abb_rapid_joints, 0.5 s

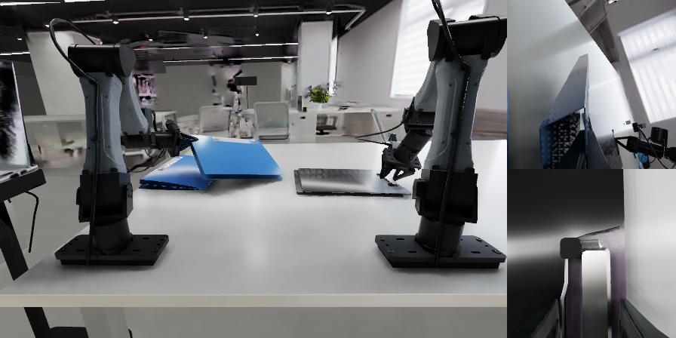R joints -21 105 56 -16 -17 -11, 387 -405 28, 49 14 -86, -7 -98 -19, 40. L joints 13 112 50 48 62 -54, 456 262 149, 64 -76 -12, -23 -33 91, 1. Camera -408 8 307, 95 5 -30, 4 -100 -3
T_ROB_R: MoveAbsJ [-21.0,104.6,56.4,-16.4,-17.5,-10.6], vmax, fine, tool0;
T_ROB_R: g_MoveTo 40.4;
T_ROB_L: MoveAbsJ [12.9,111.7,49.8,47.7,62.3,-54.4], vmax, fine, tool0;
T_ROB_L: g_MoveTo 1.4;

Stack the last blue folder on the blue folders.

T_ROB_R: MoveAbsJ [-20.9,102.9,57.7,-20.4,-17.8,-9.1], vmax, fine, tool0;
T_ROB_R: g_MoveTo 72.5;
T_ROB_L: MoveAbsJ [18.1,104.8,32.6,58.2,52.2,-63.0], vmax, fine, tool0;
T_ROB_L: g_MoveTo 0.0;
